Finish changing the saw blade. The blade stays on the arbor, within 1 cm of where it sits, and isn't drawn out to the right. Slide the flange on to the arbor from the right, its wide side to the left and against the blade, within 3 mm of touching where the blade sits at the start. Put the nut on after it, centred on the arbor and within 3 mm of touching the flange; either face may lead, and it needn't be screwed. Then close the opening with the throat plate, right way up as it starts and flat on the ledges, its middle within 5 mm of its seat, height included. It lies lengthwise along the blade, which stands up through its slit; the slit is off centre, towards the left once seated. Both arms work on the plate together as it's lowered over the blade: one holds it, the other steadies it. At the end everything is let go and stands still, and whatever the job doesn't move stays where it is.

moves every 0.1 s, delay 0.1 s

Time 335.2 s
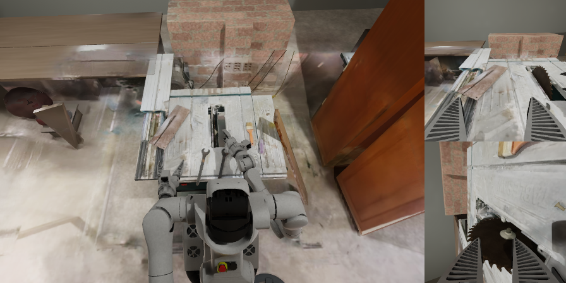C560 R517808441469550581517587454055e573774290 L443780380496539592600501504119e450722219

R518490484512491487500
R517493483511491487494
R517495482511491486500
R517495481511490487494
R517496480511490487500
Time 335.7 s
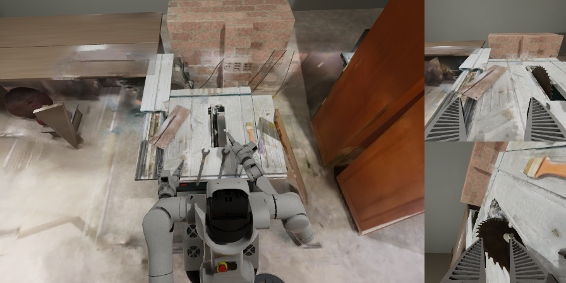C560 R524801434464538585541589478044e590769282 L443780380496539592600501504119e450722219

R517498479511491487494
R516499478511491487500
R517501478511491487494
R517501479511491487500
R519503480511491487500
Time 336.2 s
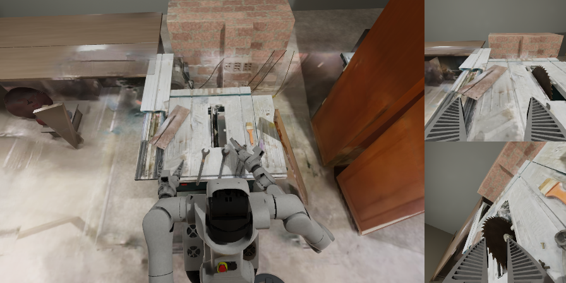C560 R530797423454526585561579508033e606759274 L443780380496539592600501504119e450722219

R520504480511491486500
R521505479511492486500e516481487
R520505479511492487500e513483488
R521507479510491487500
R522507481510491487500
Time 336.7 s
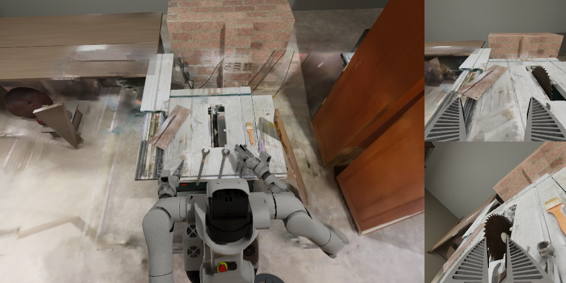C560 R538797415446519582571563532033e615751270 L443780380496539592600501504119e450722219

R522507482510491486500
R523508483511491486500
R524508484511491486500
R526509486510492486500
R527509488510491486500
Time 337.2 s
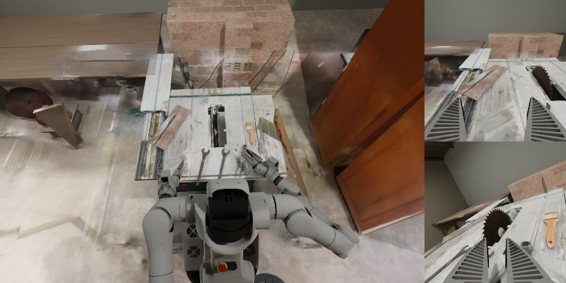C560 R547800406437517576575538554033e621745270 L443780380496539592600501504119e450722219

R528511489509490486500
R531511493508491486500
R529510497508492487500e503501508
R522506500506494490500e500504507
R518504503504496493500
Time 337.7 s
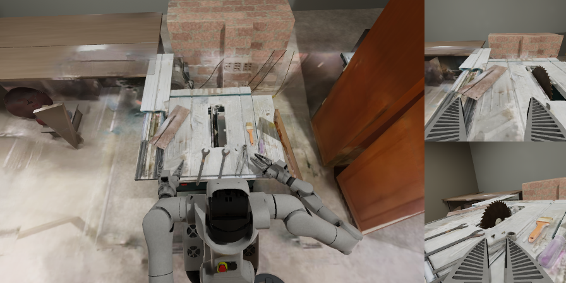C560 R560806401429521567570512571033e624743273 L443780380496539592600501504119e450722219

R516504503503496494500
R515503504503497495500
R512501505503497495500
R509501504502498496500
R508501503502498497500
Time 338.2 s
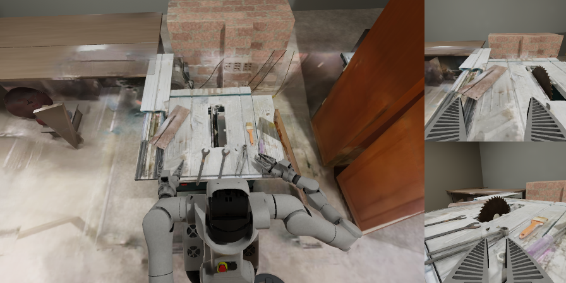C560 R565808402427524564567505574033e624744276 L443780380496539592600501504119e450722219

R507501502502498497500
R507502502502498497500
R506503500502498497500
R505502501501498497500
R502500501
